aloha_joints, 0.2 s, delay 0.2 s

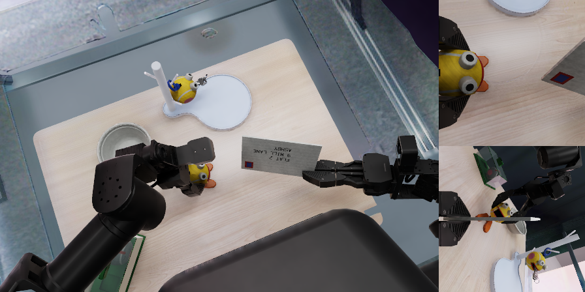R joints 9 -78 77 -93 -64 -57 32, 189 -239 123, 43 85 -30, 75 -52 -41, 4. L joints -25 31 -62 -113 -33 51 -74, 299 7 61, -5 -31 -95, -98 21 -2, 56. Camera 146 8 904, 23 -10 -97, -38 -92 0
[-0.443, 0.547, -1.078, -1.971, -0.573, 0.895, -1.288, 0.52, 0.157, -1.365, 1.338, -1.626, -1.122, -0.992, 0.554, 0.04]

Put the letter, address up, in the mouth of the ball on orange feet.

[-0.441, 0.546, -1.082, -1.965, -0.572, 0.895, -1.289, 0.37, 0.172, -1.379, 1.360, -1.801, -1.368, -0.854, 0.611, 0.00]
